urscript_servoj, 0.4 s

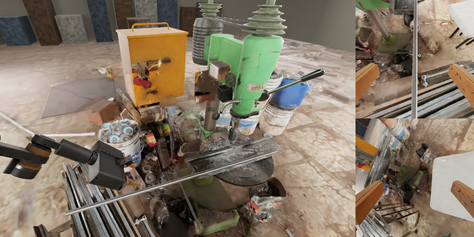R joints 74 -58 73 148 -47 -49 -68, 383 -504 176, 77 -10 -62, -55 -60 -58, 72. L joints -73 76 74 -92 -51 -26 -57, 740 147 131, 22 -63 -74, -94 -34 2, 72. Base. Camera 367 4 622, 82 -1 -57, 0 -100 2
servoj([1.2873, -1.0189, 1.2680, 2.5832, -0.8156, -0.8556, -1.1901]) # right
rq_move(1) # right
servoj([-1.2796, 1.3236, 1.2852, -1.6018, -0.8978, -0.4516, -0.9943]) # left
rq_move(0) # left
set_base([0.000, 0.000, 0.0000])

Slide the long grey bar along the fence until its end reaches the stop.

servoj([1.2867, -1.0197, 1.2692, 2.5832, -0.8158, -0.8535, -1.1901]) # right
servoj([-1.2693, 1.3506, 1.2640, -1.5801, -0.8912, -0.4398, -1.0123]) # left
set_base([0.000, 0.000, -0.0011])
